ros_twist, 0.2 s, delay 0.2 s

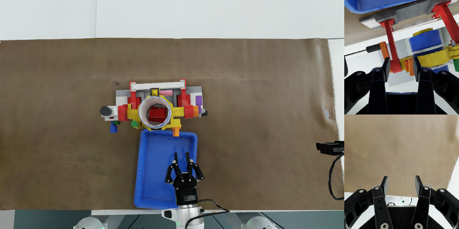R 429 -454 306, 0 0 -100, 9 -100 0, 54. L 390 -30 166, 95 10 -31, -1 96 27, 42. Camera 459 2 858, 12 0 -99, -1 -100 0

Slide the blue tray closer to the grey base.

right_twist: {linear: {x: 0.000, y: 0.000, z: 0.000}, angular: {x: 0.00, y: 0.00, z: 0.00}}
right_gripper: {position: 0.054}
left_twist: {linear: {x: -0.085, y: -0.061, z: -0.073}, angular: {x: -0.17, y: 1.28, z: 0.10}}
left_gripper: {position: 0.042}
